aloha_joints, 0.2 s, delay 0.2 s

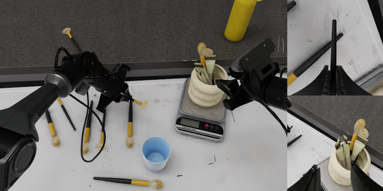R joints -2 81 -55 59 31 -83, 396 -214 239, 72 42 -55, 58 -80 15, 37. L joints -23 130 -107 -26 51 -65, 476 30 70, 22 -42 -88, 73 -53 44, 6. Camera 8 -8 717, 59 -2 -81, -4 -100 0
[-0.395, 2.269, -1.875, -0.459, 0.883, -1.142, 0.06, -0.039, 1.415, -0.957, 1.025, 0.540, -1.453, 0.38]

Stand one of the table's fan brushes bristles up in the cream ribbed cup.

[-0.403, 2.195, -1.859, -0.750, 0.920, -1.204, 0.00, 0.014, 1.324, -0.880, 1.193, 0.621, -1.612, 0.38]
